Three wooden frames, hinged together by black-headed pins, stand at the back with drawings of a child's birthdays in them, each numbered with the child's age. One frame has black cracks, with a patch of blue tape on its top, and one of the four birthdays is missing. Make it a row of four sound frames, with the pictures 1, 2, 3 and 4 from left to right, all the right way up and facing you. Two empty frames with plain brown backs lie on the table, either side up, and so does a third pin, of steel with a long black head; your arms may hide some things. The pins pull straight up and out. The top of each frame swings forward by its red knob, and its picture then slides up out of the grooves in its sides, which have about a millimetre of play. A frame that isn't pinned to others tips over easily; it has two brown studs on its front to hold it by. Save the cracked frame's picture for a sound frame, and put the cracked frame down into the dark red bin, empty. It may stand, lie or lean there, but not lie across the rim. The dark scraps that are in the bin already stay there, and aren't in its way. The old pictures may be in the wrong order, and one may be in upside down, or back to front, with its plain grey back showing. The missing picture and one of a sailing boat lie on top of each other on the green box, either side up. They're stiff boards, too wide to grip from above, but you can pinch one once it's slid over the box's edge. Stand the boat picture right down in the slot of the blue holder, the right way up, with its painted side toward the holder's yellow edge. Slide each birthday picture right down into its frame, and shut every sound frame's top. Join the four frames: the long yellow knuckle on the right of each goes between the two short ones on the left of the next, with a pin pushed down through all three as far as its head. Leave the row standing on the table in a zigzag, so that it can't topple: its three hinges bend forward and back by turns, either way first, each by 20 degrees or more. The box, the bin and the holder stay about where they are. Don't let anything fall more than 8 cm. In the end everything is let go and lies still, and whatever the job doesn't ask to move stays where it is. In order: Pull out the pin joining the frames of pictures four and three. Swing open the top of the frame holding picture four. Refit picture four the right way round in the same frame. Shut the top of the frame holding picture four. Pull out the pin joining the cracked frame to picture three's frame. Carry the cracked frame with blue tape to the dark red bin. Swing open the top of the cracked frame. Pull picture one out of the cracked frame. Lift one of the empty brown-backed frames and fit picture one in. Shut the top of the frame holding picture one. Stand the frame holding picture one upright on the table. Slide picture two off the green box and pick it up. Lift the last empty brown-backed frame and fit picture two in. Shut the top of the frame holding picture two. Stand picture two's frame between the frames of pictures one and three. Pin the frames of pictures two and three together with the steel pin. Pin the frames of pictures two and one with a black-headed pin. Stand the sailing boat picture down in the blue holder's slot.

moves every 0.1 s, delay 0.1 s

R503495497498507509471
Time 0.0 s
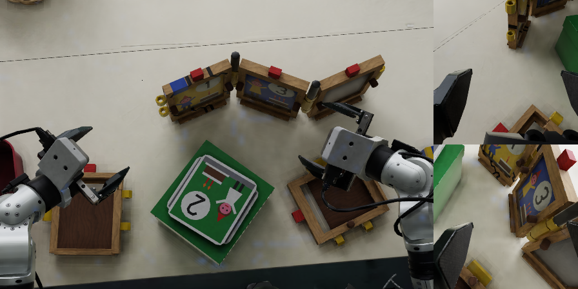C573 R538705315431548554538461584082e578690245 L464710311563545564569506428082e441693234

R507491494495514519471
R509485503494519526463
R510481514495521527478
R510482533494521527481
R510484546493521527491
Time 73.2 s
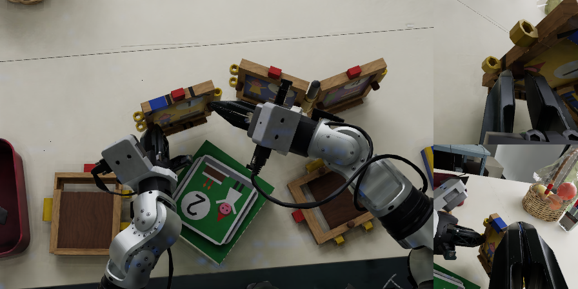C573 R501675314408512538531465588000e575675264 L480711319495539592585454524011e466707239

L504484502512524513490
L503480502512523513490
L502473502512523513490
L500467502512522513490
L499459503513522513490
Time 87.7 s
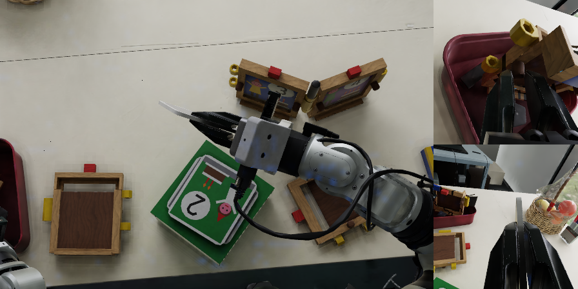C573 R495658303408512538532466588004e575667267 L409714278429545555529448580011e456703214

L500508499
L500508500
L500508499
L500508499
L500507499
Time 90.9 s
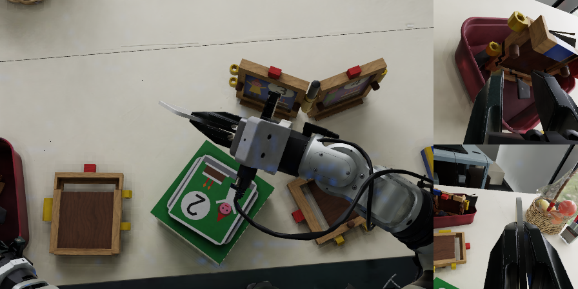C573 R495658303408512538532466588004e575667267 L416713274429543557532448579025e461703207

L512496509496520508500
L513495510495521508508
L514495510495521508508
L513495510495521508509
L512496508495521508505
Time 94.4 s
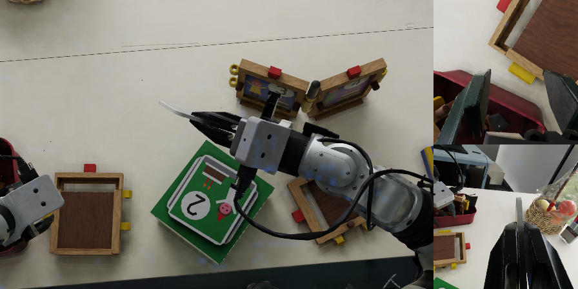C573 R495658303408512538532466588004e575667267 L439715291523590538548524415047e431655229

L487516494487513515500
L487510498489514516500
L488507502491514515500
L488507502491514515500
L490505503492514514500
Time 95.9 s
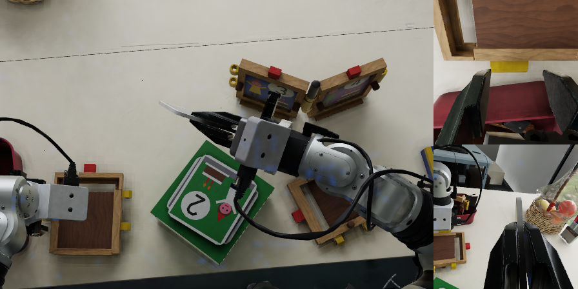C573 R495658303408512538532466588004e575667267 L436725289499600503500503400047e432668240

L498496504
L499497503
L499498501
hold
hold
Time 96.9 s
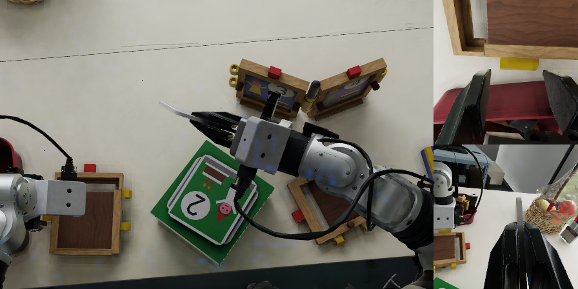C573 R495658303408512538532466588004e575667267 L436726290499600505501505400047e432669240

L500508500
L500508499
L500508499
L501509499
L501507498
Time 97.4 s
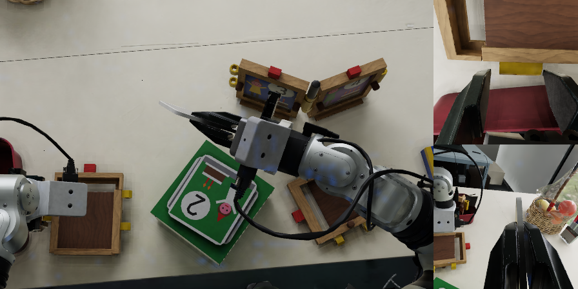C573 R495658303408512538532466588004e575667267 L435729291498600505501505400047e432671241

L501505498
L501504498499501500460
L501504497499501500460
L501504498499501500464
L501504498499501500464
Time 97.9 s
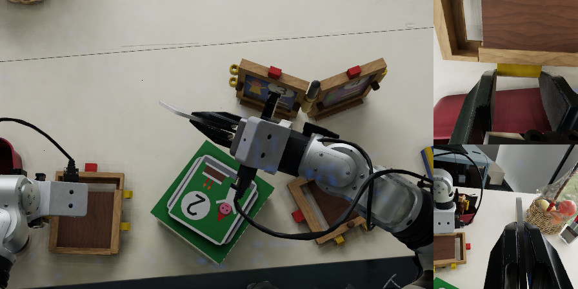C573 R495658303408512538532466588004e575667267 L435730291498600505501505400037e432671241

L501504497499501500464
L501503497
L501503498
L501503498
L501503498
L501503498
L501503498
L501503498
L501503498
L501503498
L501503498
L501503498
L501503498
L501503498
L501503498499500500514
L501503498499500500510
L501503498499500500508
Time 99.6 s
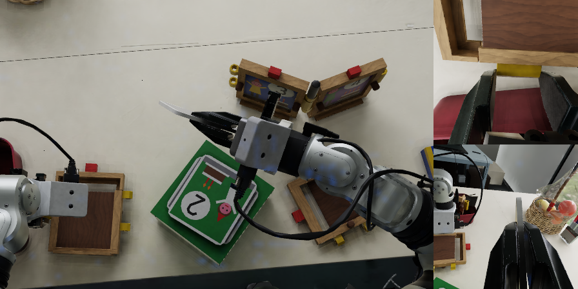C573 R495658303408512538532466588004e575667267 L436730291498600505500505400042e432671241

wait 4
L500501501500502500500
L501501502500503501500
L501501502500504501500
L501500502
L500499502
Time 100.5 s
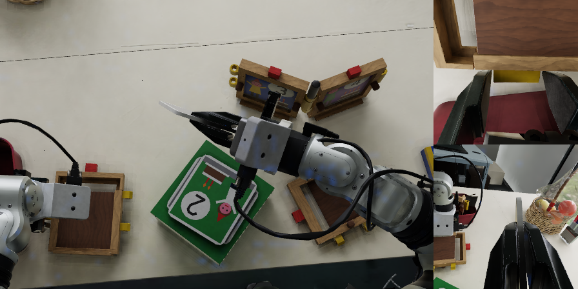C573 R495658303408512538532466588004e575667267 L436732290497600504497503400046e433672241

L501499502
L501499502
L501499502501500500460
L500499501501500500460
L500499501501500500464
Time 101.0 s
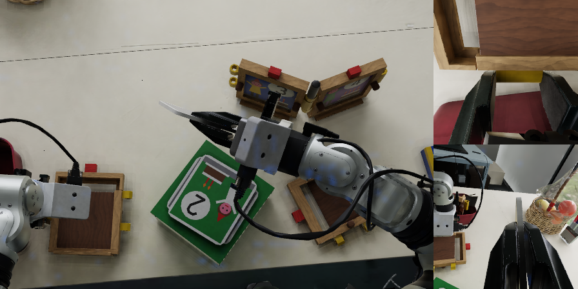C573 R495658303408512538532466588004e575667267 L436731291497600504497504400037e433672242

L500499501501500499464
L500499500500500500464
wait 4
R502503491507492495496 L499485500
R504506482513483490496 L499470500
R506508477518477487496 L501474500
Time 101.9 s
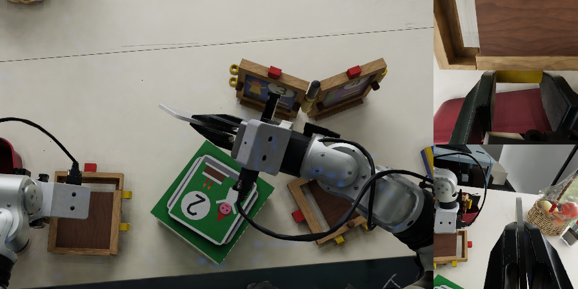C573 R496658301407513533526461588004e576667266 L435729291496600504496504400037e433671241

R505510474519475487496 L504487501
R506510474519476487496 L503498500
R506511474519475487496
R506511474519475486496
R507511475519475487496
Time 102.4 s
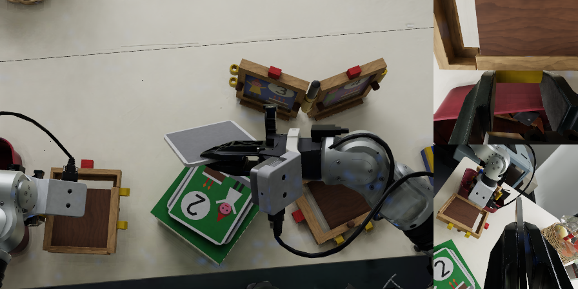C573 R499662290403525503486436575004e579666263 L436724291497600504496504400037e432668241

R507510474519475487496 L508489516509507501490
R507510474519475487496 L515479531518515503490
R507510474519476487496 L520471542525522505490
R507511474518476487496 L520470544527523506490e501493505
R507511474518475486496 L521469544527523505490
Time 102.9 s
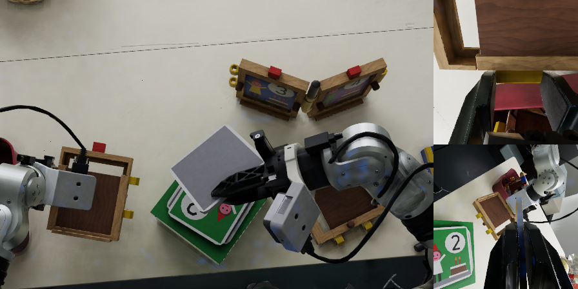C573 R504666279413545479450424541004e577665265 L441717301496597525480523405037e432667242

R507511475518475486496 L521471543526524505490
R508511475518476486496 L524474538524524505490
R508512476517476487496 L525473537525525505490
R508512475517475486496 L529473531523526505490
R508511475517475486496e494480505 L532473526522527505490
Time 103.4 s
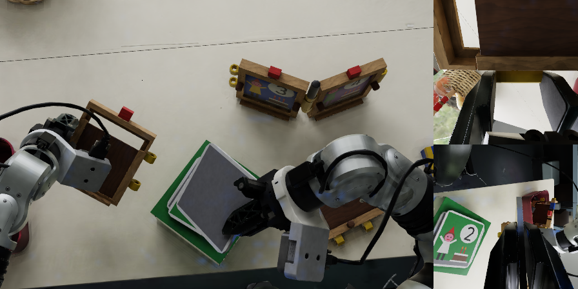C573 R509670268436570468428431492004e574661269 L452702321506578562444554438037e433666245

R506508483511484491496e499480500 L536473519520528505490
R504507490503492495496 L539474514519530504490
R500505495497498499496 L542475507517531504490
R500502497497499499496 L543477502515531504490
R500501498e503489496 L542480495513532505490
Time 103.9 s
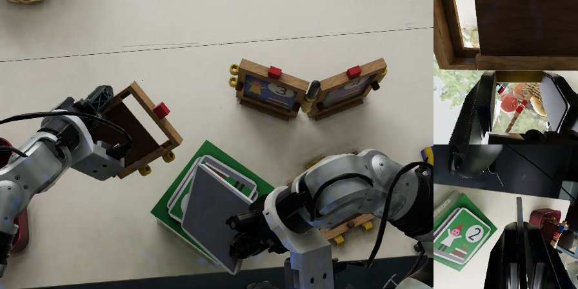C573 R511672264447578468426439474004e573656269 L466691327528561574424561479037e435666249

Re504487495 L542482491511533505490
L539486484508534506490
R499502499 L538488480505534506490
L534492474502534507490
Re503489495 L531496470500534507490
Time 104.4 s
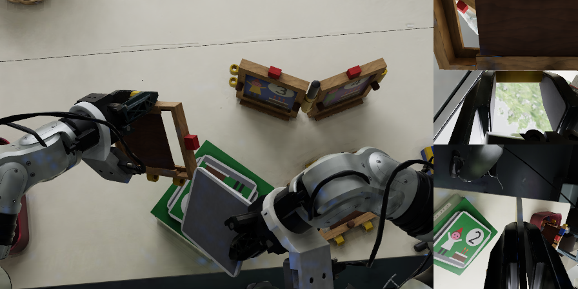C573 R511673264447578466425439474004e573653269 L484682321558554561421554528037e438662254

Re503488495 L527499466497534509490
L525501464496534510490
L515503475496522507490
L505506488497509504490
L501503497
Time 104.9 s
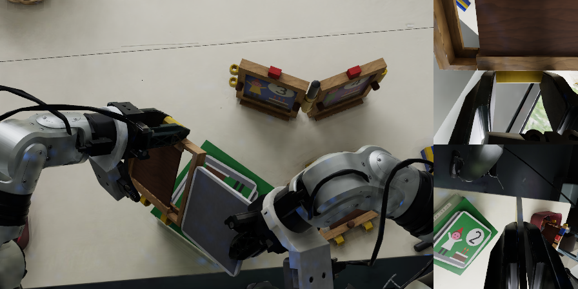C573 R511673264447578466425439475004e574651268 L494680309572562530435547559037e442658260

L503501499
L502501499
L503501499
L502500499
hold
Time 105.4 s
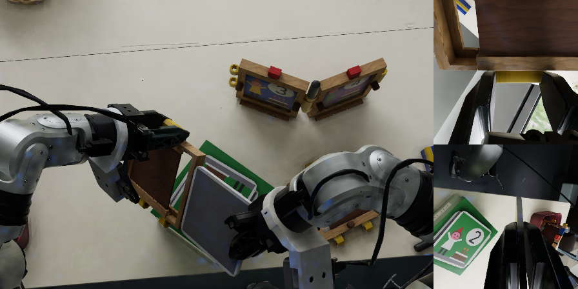C573 R511673264447578466425439475004e574651267 L495680309572562530435547559037e442658260

hold
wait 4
R508508501500500502496
R515515503500501503496
R519522507
R517523509
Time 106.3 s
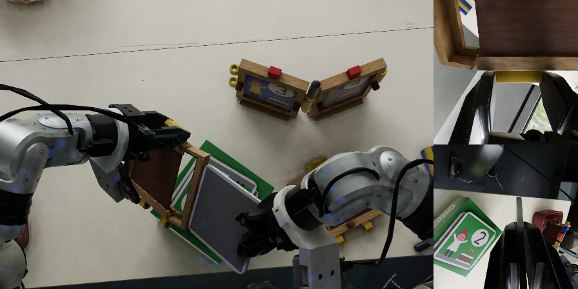C573 R514676265445576466426437477004e577653266 L495680308572562529435548559037e442658260

R511525514
R507526518
R503517513e496504505
R502509506e498498502
R498496496
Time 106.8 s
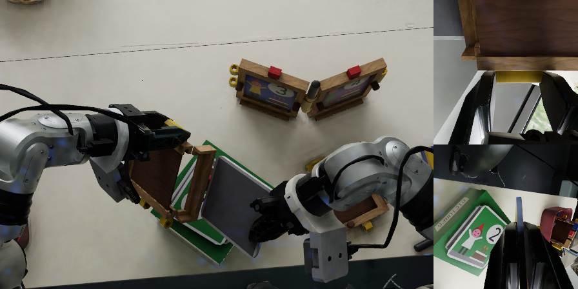C573 R517684271444576467427436476004e577657265 L495680308572562529435548559037e442658260

R494487489
R487480487
R482480488
R483490495
R488498500
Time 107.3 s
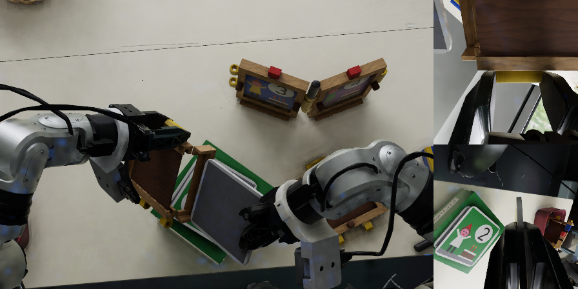C573 R513678267445577467427437474004e576653266 L495680308573562529435548559037e442658260

R491503503
R493503506
R493503506e494496505
R493503506e494496505
R496504504
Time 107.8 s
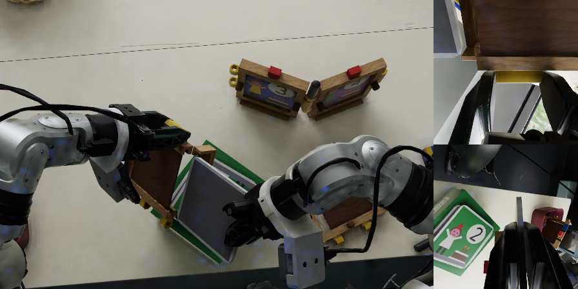C573 R509678269445576467427436476004e573653269 L495680308573562529435548559037e442658260

R498503501
hold
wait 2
R499501500
R498500500
R497500500
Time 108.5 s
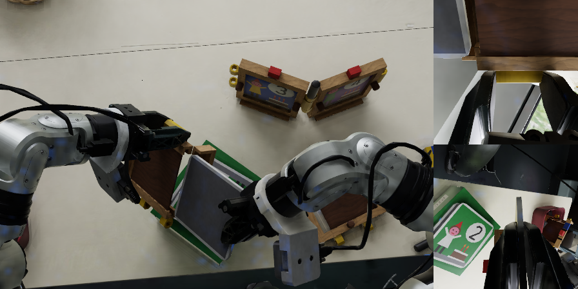C573 R508679269445576467427436475004e572652269 L495680308573562529435548559037e442658260

R497501502
R497502503
R497502504
R498503503
R498503503
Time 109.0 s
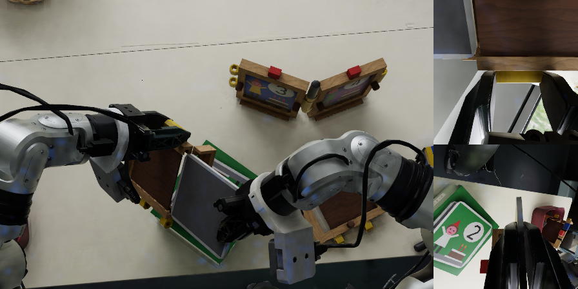C573 R507680270445577467427437475004e571653270 L495680308573562529435548559037e442658260

R499503503
R500503502
R500503502
R500503502
R498503503
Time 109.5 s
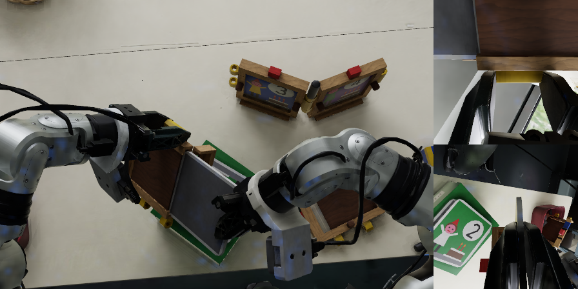C573 R506680271445576467427436475004e570653271 L495680308573562529435548559037e442658260

R496503503
R495504504
R494504505
R495503505
R495503505
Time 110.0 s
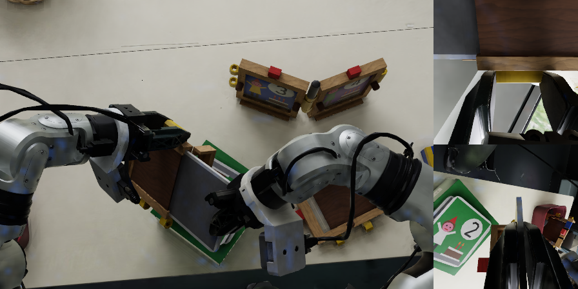C573 R504682272445577467427437475004e569654272 L495680308572562529435548559037e442658260

R495504505
R495505505
R495505505
R495504505
R495504505
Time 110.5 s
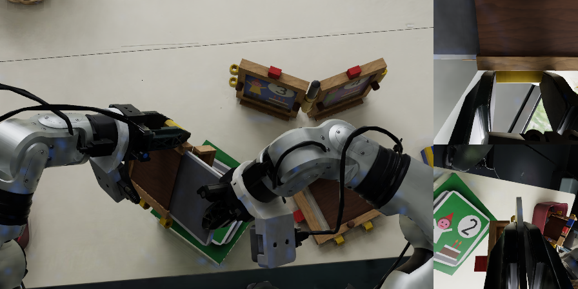C573 R502683274445577467427437475004e566655274 L495680308573562529435548559037e442658260

R495504505
R495504505
R495504505
R495504505
R495504506
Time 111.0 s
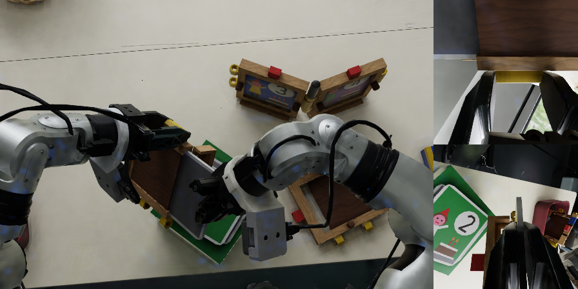C573 R500685276445577467427437475004e563656275 L495680308573562529435548559037e442658260

R495504505
R495504505
R495504505
R495505505
R495504505
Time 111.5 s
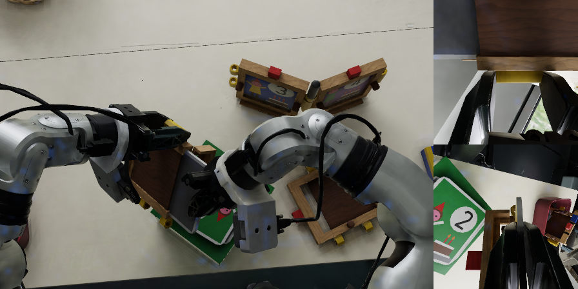C573 R497687279445577467427437475004e560658277 L495680308573562529435548559037e442658260

R495504505
R495504505
R495504505
R495504505
R495504505
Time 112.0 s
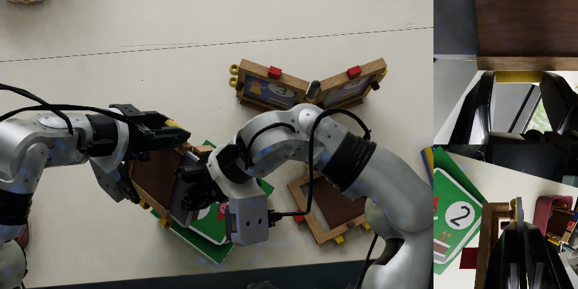C573 R495689281445577467427437476004e557659278 L495680308573562529435548559037e442658260

R495504505
R495504505
R495504505
R495504505
R495504505
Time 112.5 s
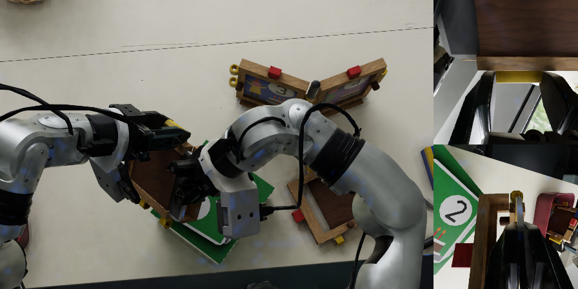C573 R493691283445577467427437476004e554660279 L495680308573562529435548559037e442658260

R496504505
R498502503
hold
L502499499
L502499499
